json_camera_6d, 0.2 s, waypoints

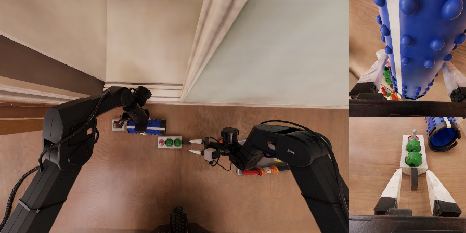R 90 148 532, -94 -1 35, 0 -100 -4, 37. L -144 50 557, 11 47 88, 3 -88 47, 77. Camera 605, 0 3 -100
{"right": {"position": [0.090, 0.148, 0.532], "rotation": [-0.347, 0.037, -0.937, -0.004, -0.999, -0.038], "gripper": 0.037}, "left": {"position": [-0.144, 0.050, 0.557], "rotation": [-0.993, 0.028, 0.112, 0.028, -0.882, 0.470], "gripper": 0.077}}

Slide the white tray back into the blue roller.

{"right": {"position": [0.090, 0.149, 0.532], "rotation": [-0.344, 0.035, -0.938, -0.004, -0.999, -0.036], "gripper": 0.036}, "left": {"position": [-0.144, 0.050, 0.557], "rotation": [-0.993, 0.028, 0.111, 0.028, -0.883, 0.469], "gripper": 0.037}}
